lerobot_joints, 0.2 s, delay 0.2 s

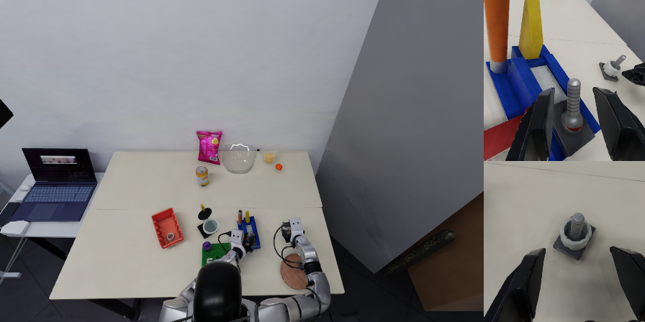R joints -29 -64 18 12 62 38 6, 370 -283 49, 74 15 -66, 18 -98 -1, 57. L joints -32 2 -39 -2 -49 24 33, 334 -100 76, 79 -53 -31, -40 -83 40, 34. Camera -107 -39 1089, 65 -2 -76, -2 -100 2
{"right_j1.pos": -29.0, "right_j2.pos": -64.0, "right_j3.pos": 18.5, "right_j4.pos": 11.5, "right_j5.pos": 62.5, "right_j6.pos": 38.0, "right_j7.pos": 6.3, "right_grip.pos": 69, "left_j1.pos": -32.1, "left_j2.pos": 2.0, "left_j3.pos": -39.0, "left_j4.pos": -1.9, "left_j5.pos": -49.1, "left_j6.pos": 23.7, "left_j7.pos": 33.0, "left_grip.pos": 41}

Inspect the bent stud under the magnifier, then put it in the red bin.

{"right_j1.pos": -29.0, "right_j2.pos": -64.0, "right_j3.pos": 18.5, "right_j4.pos": 11.5, "right_j5.pos": 62.5, "right_j6.pos": 38.0, "right_j7.pos": 6.3, "right_grip.pos": 70, "left_j1.pos": -32.6, "left_j2.pos": 2.0, "left_j3.pos": -39.2, "left_j4.pos": -1.2, "left_j5.pos": -48.8, "left_j6.pos": 23.6, "left_j7.pos": 32.4, "left_grip.pos": 0}
